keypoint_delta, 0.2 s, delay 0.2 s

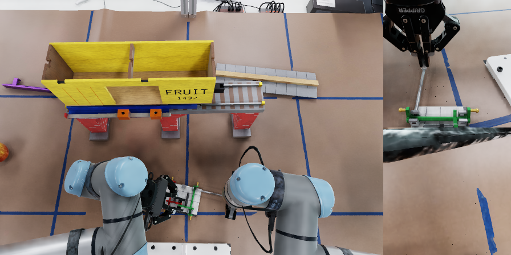R 120 776 62, 0 100 0, -21 0 -98, 8. L -30 763 39, 69 71 -15, -22 0 -98, 26. Camera 806, 1 94 35, 100 -1 0

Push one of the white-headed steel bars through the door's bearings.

R496500500499500493503500508 L500500500506500524495500475
